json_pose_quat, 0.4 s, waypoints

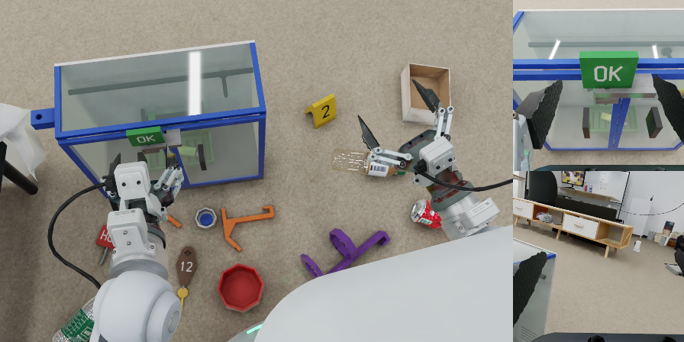R 435 -230 444, 95 29 16, 25 -95 20, 101. L 465 160 389, 90 -10 -42, -12 -99 0, 77. Camera 103 66 1172, 34 -9 -94, -25 -97 0
{"right": {"position": [0.435, -0.230, 0.444], "rotation": [0.033, -0.629, -0.161, -0.760], "gripper": 0.101}, "left": {"position": [0.465, 0.160, 0.389], "rotation": [0.030, 0.840, -0.051, 0.539], "gripper": 0.077}}

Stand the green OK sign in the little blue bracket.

{"right": {"position": [0.435, -0.229, 0.443], "rotation": [0.034, -0.629, -0.162, -0.759]}, "left": {"position": [0.501, 0.154, 0.371], "rotation": [0.032, 0.840, -0.051, 0.539], "gripper": 0.068}}
